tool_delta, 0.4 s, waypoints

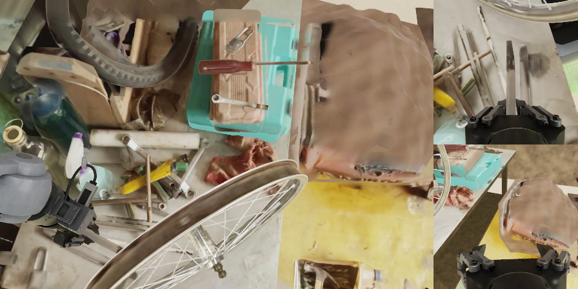R 341 778 46, -10 61 79, 99 -3 14, 90. L -261 855 164, 12 99 -7, -42 -1 -91, 17. Camera 911, 0 91 41, 100 0 0

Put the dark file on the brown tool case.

L503485489502499498483
